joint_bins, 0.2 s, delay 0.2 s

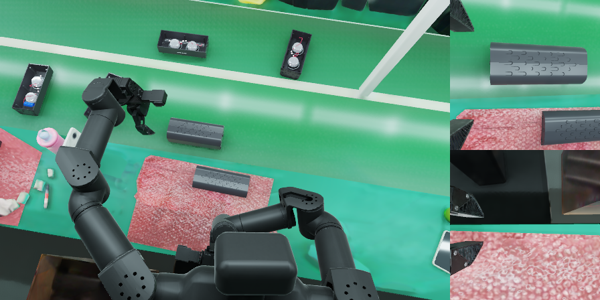R joints -57 -2 104 -104 -120 64 -70, 105 92 19, 1 9 -100, 100 -9 0, 35. L joints -82 44 -90 -47 17 -5 -78, 564 344 167, -2 -33 -94, -100 6 0, 108. Camera 61 56 1315, 34 2 -94, 10 -99 1

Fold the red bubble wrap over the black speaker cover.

128 128 128 128 128 128 128 0 128 128 128 128 128 128 128 254
